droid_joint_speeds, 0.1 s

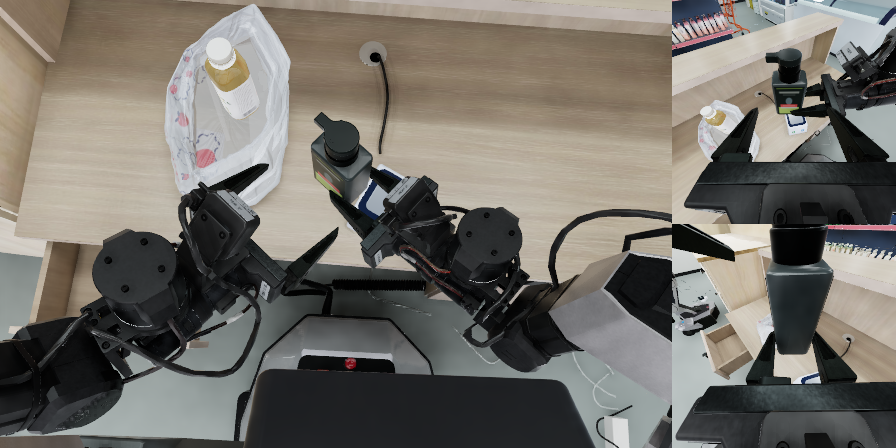R joints 49 113 -33 -79 -1 -13, 337 11 279, 66 73 -19, 74 -67 0, 43. L joints -50 82 -28 -48 10 10, 291 75 353, 71 -64 -31, -67 -74 0, 93. Camera 156 26 837, 23 1 -97, 2 -100 0

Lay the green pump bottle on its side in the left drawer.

[0.00, 0.00, 0.00, 0.00, 0.00, 0.00, 1.00, 0.11, 0.66, -0.23, -0.60, -0.05, 0.00, 0.13]
